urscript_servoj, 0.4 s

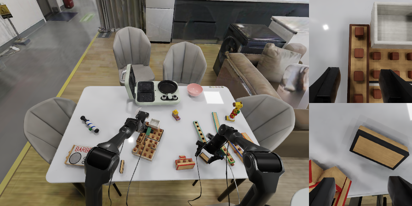R joints -4 105 -63 23 67 13, 281 -226 51, -21 36 -91, -51 -84 -21, 59. L joints -23 113 -81 -6 31 8, 457 113 83, 46 -20 -86, -40 -92 0, 43. Camera -74 79 875, 69 -4 -73, -3 -100 2
servoj([-0.0774, 1.8322, -1.0937, 0.4070, 1.1654, 0.2348]) # right
rq_move(75) # right
servoj([-0.3974, 1.9751, -1.4136, -0.1075, 0.5442, 0.1349]) # left
rq_move(124) # left

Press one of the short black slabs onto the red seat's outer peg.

servoj([-0.0134, 1.7857, -1.1147, 0.2725, 1.1423, 0.0117]) # right
rq_move(76) # right
servoj([-0.3974, 1.9751, -1.4193, -0.1060, 0.5453, 0.1331]) # left
rq_move(123) # left
